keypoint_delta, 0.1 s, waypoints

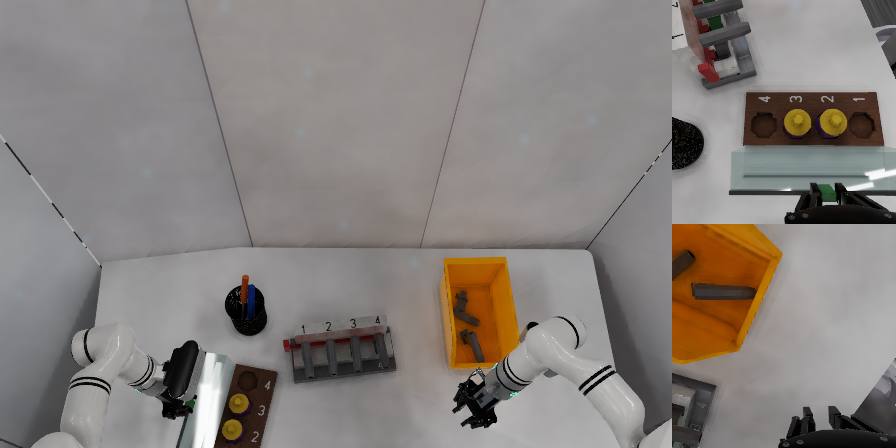R 246 1233 258, -30 94 -17, 48 0 -88, 24. L -291 1267 289, 23 97 -5, -19 0 -98, 16. Camera 1359, 0 88 48, 100 0 0

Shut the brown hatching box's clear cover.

R500500500497500504502500496 L500500500500500505499500496
